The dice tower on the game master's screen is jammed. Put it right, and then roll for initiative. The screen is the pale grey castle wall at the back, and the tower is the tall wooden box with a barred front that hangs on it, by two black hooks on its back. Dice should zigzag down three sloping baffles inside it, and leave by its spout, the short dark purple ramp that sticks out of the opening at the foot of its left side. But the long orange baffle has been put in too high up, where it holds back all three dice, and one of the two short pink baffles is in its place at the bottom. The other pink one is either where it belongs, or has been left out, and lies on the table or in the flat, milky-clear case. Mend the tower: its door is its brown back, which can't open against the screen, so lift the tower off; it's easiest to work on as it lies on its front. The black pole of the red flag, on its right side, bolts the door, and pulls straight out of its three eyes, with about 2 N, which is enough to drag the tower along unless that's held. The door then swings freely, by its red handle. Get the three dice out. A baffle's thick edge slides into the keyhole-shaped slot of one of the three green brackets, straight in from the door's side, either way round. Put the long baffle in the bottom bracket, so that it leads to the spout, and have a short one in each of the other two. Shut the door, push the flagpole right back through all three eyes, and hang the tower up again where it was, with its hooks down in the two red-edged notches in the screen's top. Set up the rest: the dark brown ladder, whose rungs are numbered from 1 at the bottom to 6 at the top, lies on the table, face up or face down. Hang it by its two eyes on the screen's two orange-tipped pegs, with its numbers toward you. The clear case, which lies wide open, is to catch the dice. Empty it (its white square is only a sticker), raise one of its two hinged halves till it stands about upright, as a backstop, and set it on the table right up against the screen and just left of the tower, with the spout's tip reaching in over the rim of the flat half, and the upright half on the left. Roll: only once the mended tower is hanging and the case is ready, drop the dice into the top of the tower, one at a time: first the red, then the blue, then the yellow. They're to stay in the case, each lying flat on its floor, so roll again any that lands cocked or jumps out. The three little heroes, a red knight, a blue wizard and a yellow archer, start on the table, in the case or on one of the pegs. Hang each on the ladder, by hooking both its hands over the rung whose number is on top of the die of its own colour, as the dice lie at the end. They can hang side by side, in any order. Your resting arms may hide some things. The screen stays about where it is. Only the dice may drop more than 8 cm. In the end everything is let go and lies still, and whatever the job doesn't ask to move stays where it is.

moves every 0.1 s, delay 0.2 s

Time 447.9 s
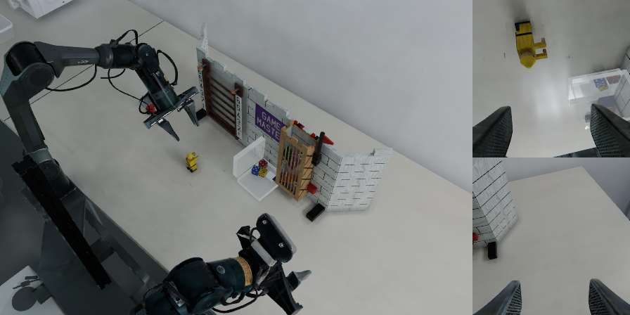C552 R530682328572556541550500413053 L473717433549581468578475557057

L537501468540518472500
L528502473543516476500
L512505481547513483500
L500507487550511488500
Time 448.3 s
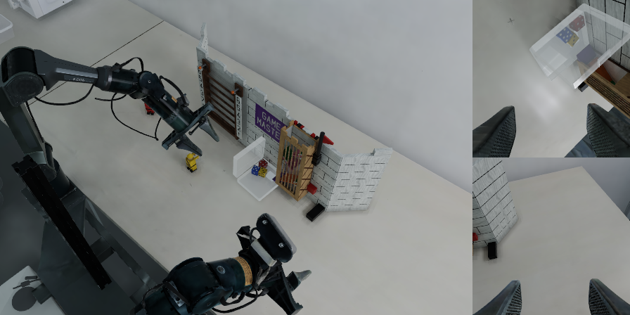C552 R530682328572556541550500413053 L486718421568572484573435519057

L489505494551510492500
L483502498552510495500
L473500504553509501500
L466499509552506505500
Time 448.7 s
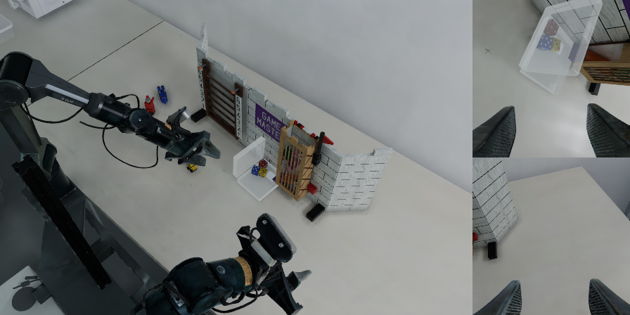C552 R530682328572556541550500413053 L485723416575565511565430471057

L457499515551505510500
L453497519550505514500
L453507520546504516500
L456518520541502516500
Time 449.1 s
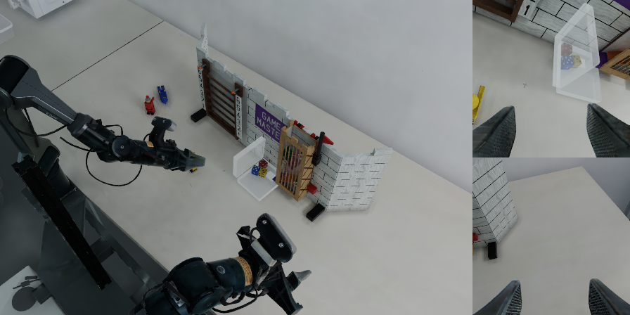C552 R530682328572556541550500413053 L472724419571558540566464434057

L471530514526501510500
L486538508514500504500
L497532502505501499500
L501524498502501497500
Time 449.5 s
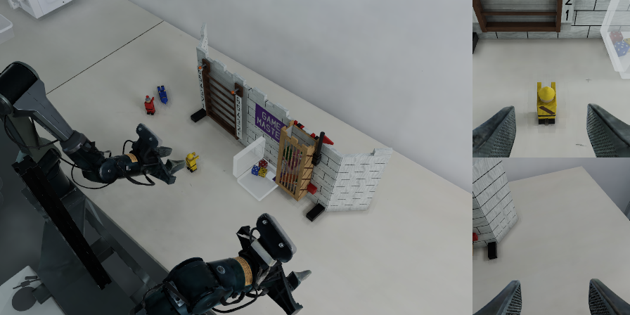C552 R530682328572556541550500413053 L461733425563552558568499426057

L501511498501501497500
L501502499
L500498500
L500497500
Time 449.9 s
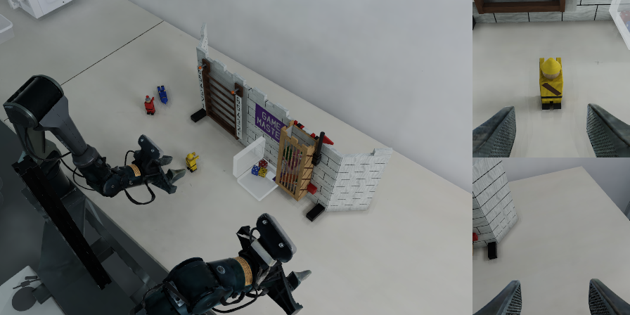C552 R530682328572556541550500413053 L461740424564551558568499426057

L500497500
L500497500
L500498500
hold
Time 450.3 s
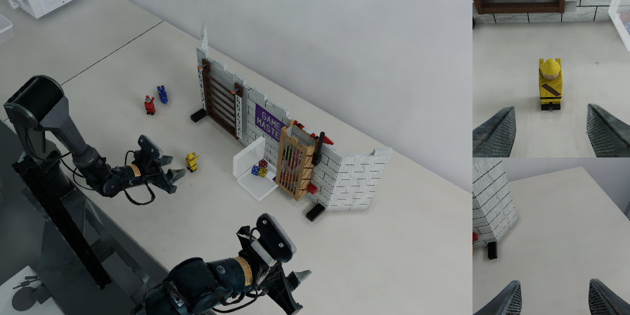C552 R530682328572556541550500413053 L461739424564550558567499426057

hold
hold
hold
L508507507
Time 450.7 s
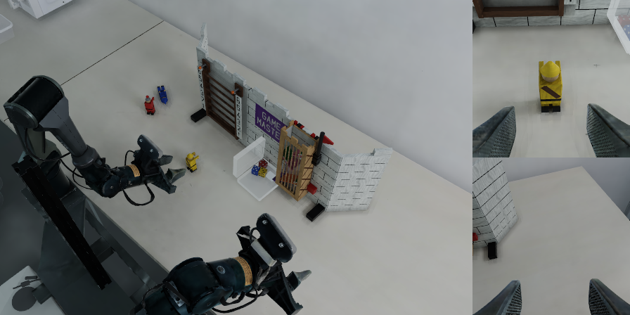C552 R530682328572556541550500413053 L461739424565549558567499426056

L517513515501499500500
L522515520
L526513520
L523509517
L519507514
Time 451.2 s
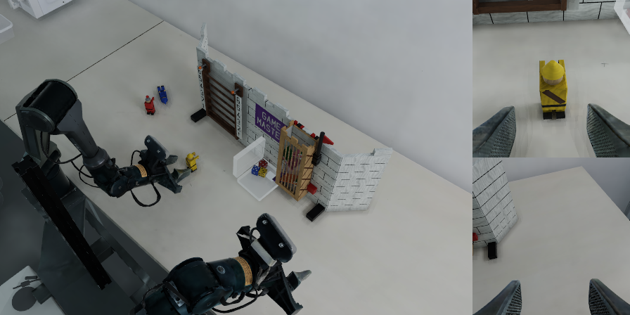C552 R530682328572556541550500413053 L466744429564550559567501426056

L513504509
L508501505
L505499502
L504498502
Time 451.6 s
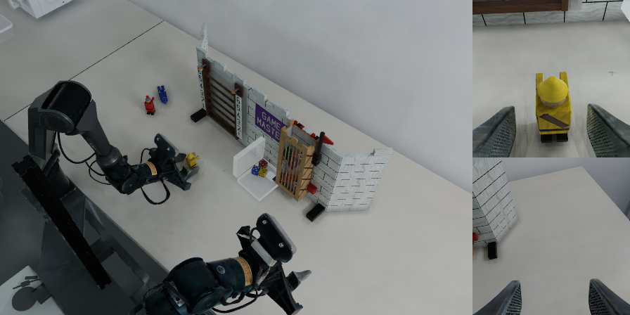C552 R530682328572556541550500413053 L470747432564550558567501425056

L504498502
L504497502
L503498501
L502499501
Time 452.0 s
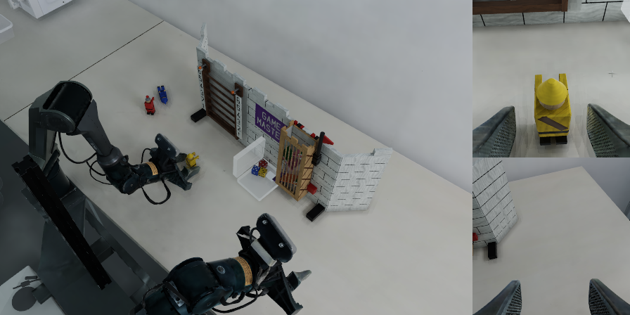C552 R530682328572556541550500413053 L470747432565549558567500426056

hold
hold
hold
hold
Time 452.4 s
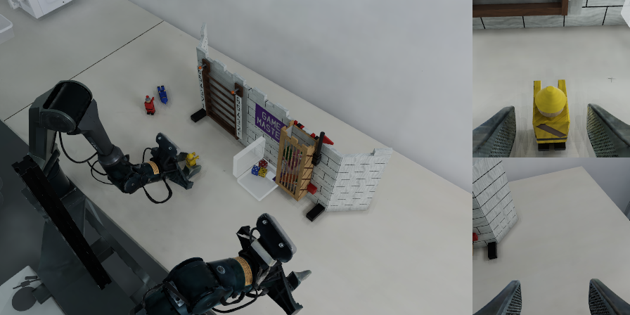C552 R530682328572556541550500413053 L471746433565549559567500426056

L499500499500500500460
L500500499500500500460
L500500499500500500460
L500500500500500500477
L500500500500500500479
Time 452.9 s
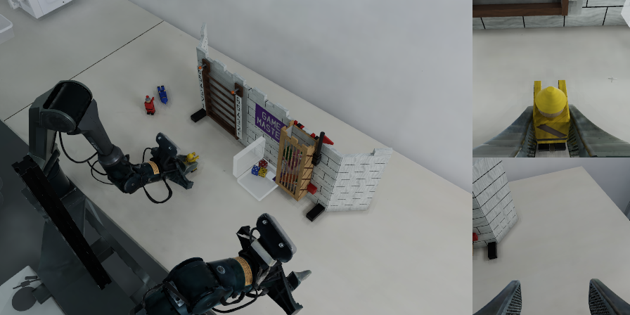C552 R530682328572556541550500413053 L471746433565549559567500426022

L500500500500500500479
L500500500500500500479
L501487500
L502474501
L518461513499499501490
L533456526
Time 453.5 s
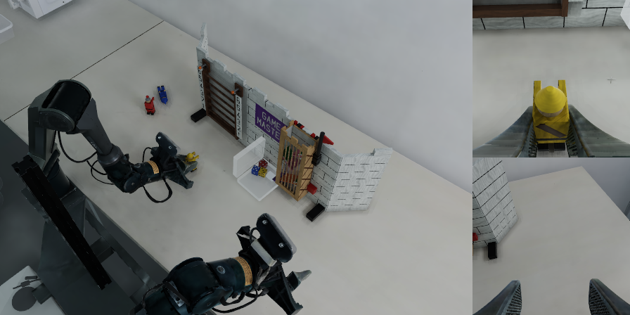C552 R530682328572556541550500413053 L471743432565549558567499426022

L539455534
L537456535500502500490
L531466531
L527475528501503500490
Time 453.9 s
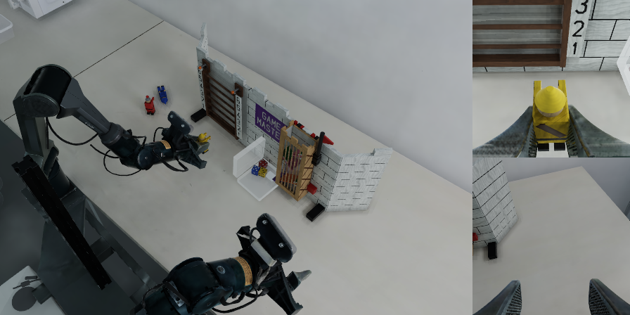C552 R530682328572556541550500413053 L483729442564549559569499427022

L521486521
L516495516
L509502508
L505503503
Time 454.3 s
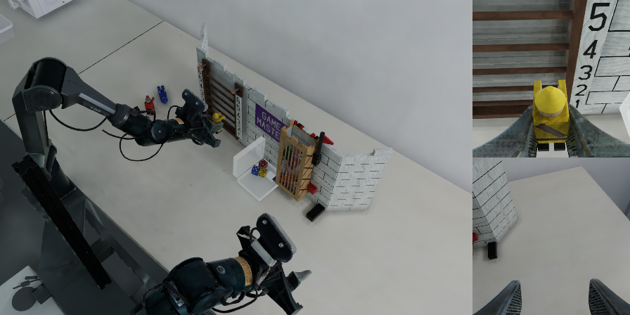C552 R530682328572556541550500413053 L491723450565548558567498426022

L503501501
L502500500
hold
hold
